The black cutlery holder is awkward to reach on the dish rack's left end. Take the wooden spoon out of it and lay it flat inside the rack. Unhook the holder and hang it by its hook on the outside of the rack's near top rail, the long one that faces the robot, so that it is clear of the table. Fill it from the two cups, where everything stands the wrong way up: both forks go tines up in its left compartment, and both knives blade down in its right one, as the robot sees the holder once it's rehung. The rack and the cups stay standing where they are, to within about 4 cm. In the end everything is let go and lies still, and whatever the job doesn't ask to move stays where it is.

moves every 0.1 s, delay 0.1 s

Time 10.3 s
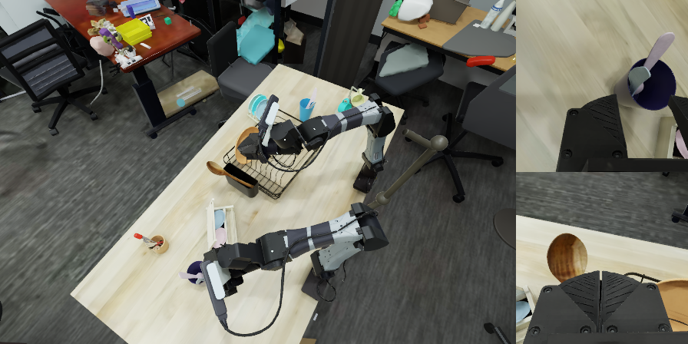C557 R483687398413539529529494595001 L462717295426567489465477591051

R499503500500500499506
R499503500
R500524496495493498523
R500544492490486497523
R502562489486480496537
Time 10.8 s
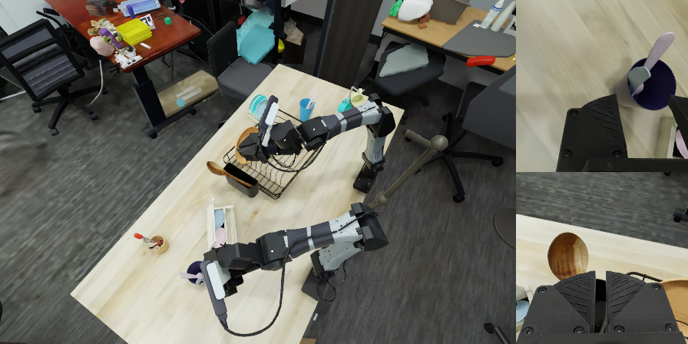C557 R483691398413541527527494596016 L462717295426567489465477591051

R502558484482477498524
R495540477480476503530
R489526472479476507519
R488504475483482509510
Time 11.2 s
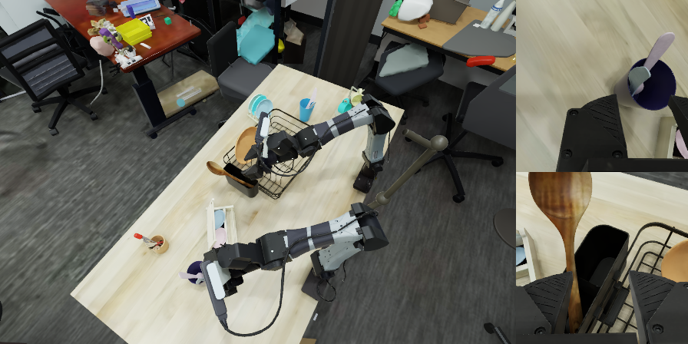C557 R485718399416554507511504599059 L462717295426567489465477591051

R490495479489487508500
R494494483493491506500
R497498487495494504500
R499502490497496502500
